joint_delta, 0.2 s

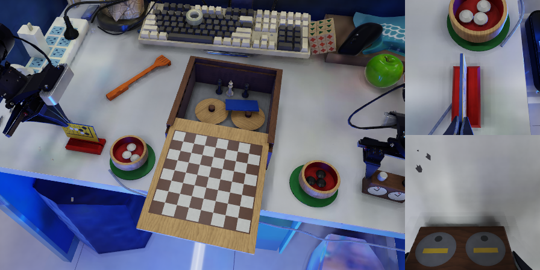R joints -5 131 111 -76 -2 3, 417 -336 40, -13 4 -99, -15 -99 -2, 76. L joints 11 137 122 -84 35 108, 442 296 77, -3 -60 -80, -100 5 0, 2. Camera 75 -28 605, 57 8 -82, 13 -99 0

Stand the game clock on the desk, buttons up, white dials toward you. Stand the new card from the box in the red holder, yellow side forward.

R500508493500505502459 L500500500500500500498
